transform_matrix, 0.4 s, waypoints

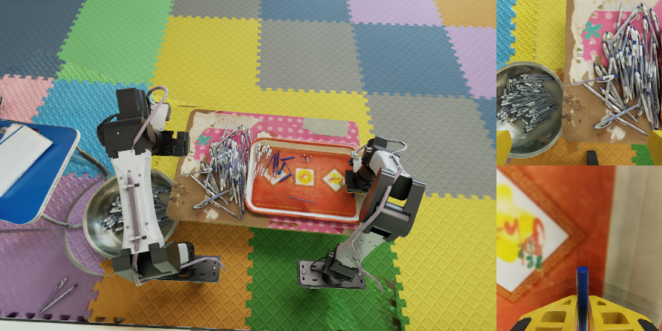R 288 -329 28, 1 0 -100, -4 -100 0, 6. L 274 274 317, 48 -1 -88, -1 -100 1, 94. Camera -132 35 984, 46 1 -89, 4 -100 1
right matrix: 0.999 -0.045 0.014 0.288 -0.045 -0.999 0.004 -0.329 0.014 -0.005 -1.000 0.028; gripper: 0.006
left matrix: 0.877 -0.011 0.481 0.274 -0.005 -1.000 -0.014 0.274 0.481 0.010 -0.877 0.317; gripper: 0.094

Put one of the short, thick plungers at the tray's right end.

right matrix: 0.998 -0.065 -0.014 0.287 -0.064 -0.998 0.004 -0.329 -0.014 -0.003 -1.000 0.017; gripper: 0.000
left matrix: 0.876 -0.012 0.481 0.274 -0.005 -1.000 -0.014 0.274 0.482 0.010 -0.876 0.317
